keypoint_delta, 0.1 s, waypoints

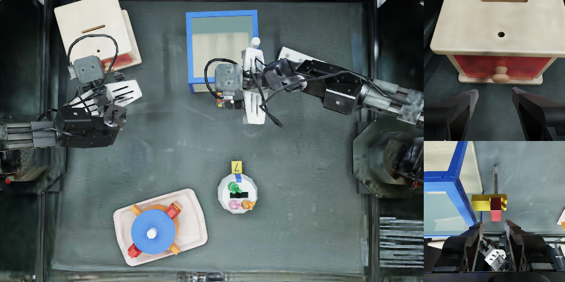R 30 732 139, -63 78 0, 1 0 -100, 30. L -250 797 189, -24 70 67, 95 1 32, 39. Camera 870, 0 100 5, 100 0 0

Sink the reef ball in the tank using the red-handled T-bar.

R502516499502501493501500502 L508494488513501501504503502
